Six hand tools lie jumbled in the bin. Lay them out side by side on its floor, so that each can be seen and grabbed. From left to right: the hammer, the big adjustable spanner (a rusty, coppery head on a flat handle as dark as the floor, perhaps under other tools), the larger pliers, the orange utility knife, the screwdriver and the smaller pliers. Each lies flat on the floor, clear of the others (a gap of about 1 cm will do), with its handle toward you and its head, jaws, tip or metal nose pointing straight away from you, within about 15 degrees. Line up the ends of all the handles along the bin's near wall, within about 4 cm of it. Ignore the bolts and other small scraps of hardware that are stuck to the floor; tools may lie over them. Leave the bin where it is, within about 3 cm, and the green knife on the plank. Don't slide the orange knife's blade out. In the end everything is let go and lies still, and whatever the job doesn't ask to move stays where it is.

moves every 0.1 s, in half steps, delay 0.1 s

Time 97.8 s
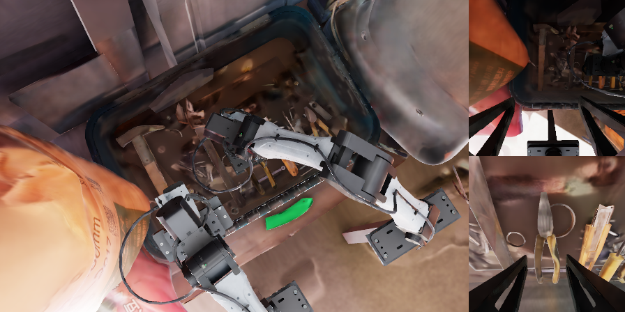C581 R512865307500600500587500549060 L480819264479591535585500552097

R584314498517498508510
R614326499522498508510
R636342500525498505513
R641350501526496503508
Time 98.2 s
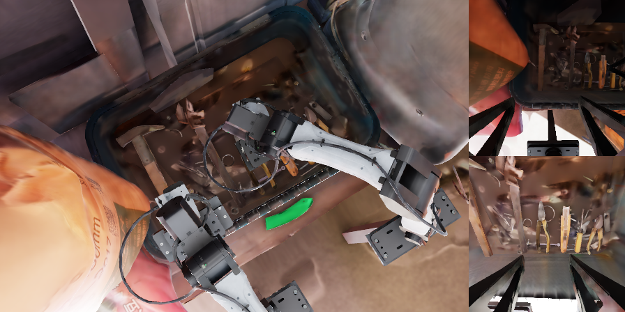C581 R524835307490599511587504549073 L480819264479591535585500552097

R635354501526496503511
R634358500526496503507
R636370497524494502510
R633378497526494503507
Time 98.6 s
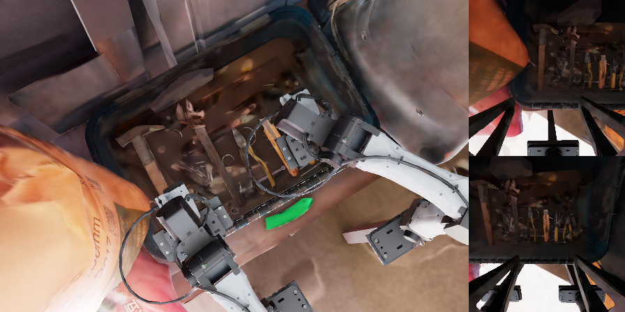C581 R542810308482595524586503550086 L480819264479591535585500552097

R625414498525494505510
R619448499526494506507
R589484498519492502505
R559504497513492497500
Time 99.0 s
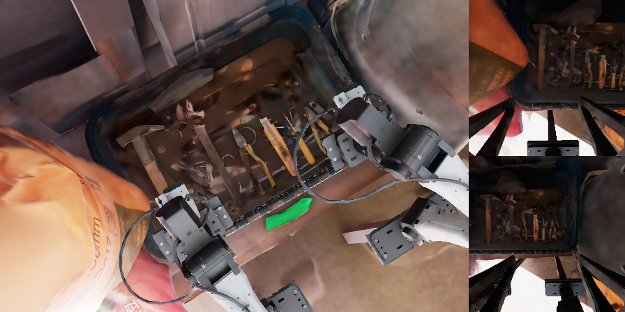C581 R561797308476590537586502550097 L480819264479591535585500552097

R523508500505492497500
R506510502503494497500
R502506501
R499504502
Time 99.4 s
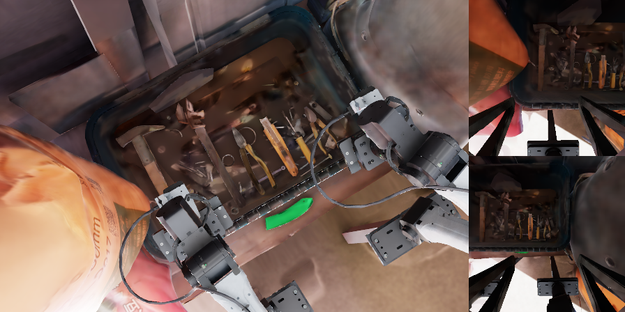C581 R564798308477590538585500553097 L480819264479591535585500552097

R499504502
R499504502
hold
hold
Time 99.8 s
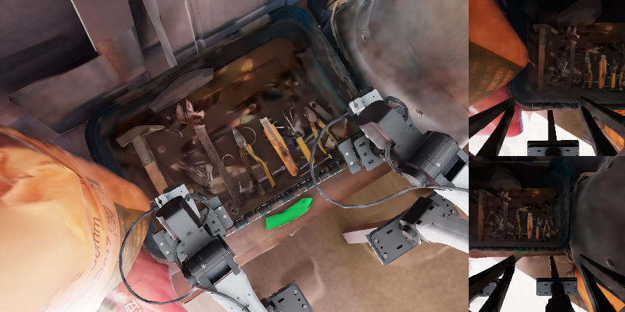C581 R564799308477590538585499553097 L480819264479591535585500552097

hold
hold
hold
hold
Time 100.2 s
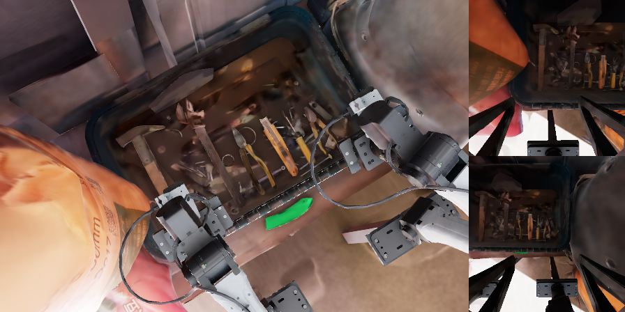C581 R564798308476589539585499553097 L480819264479591535585500552097

hold
hold
hold
hold
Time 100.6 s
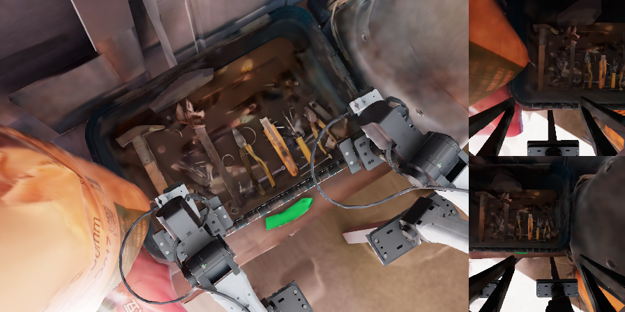C581 R564798308476589539585499553097 L480819264479591535585500552097

hold
hold
hold
hold
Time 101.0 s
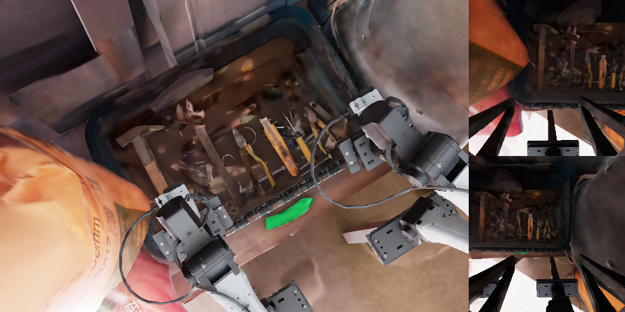C581 R564798308476589539585500553097 L480819264479591535585500552097

hold
hold
hold
hold
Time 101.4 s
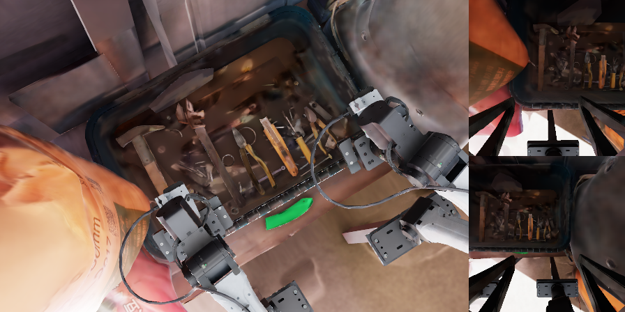C581 R564798308476589539585500553097 L480819264479591535585500552097

done
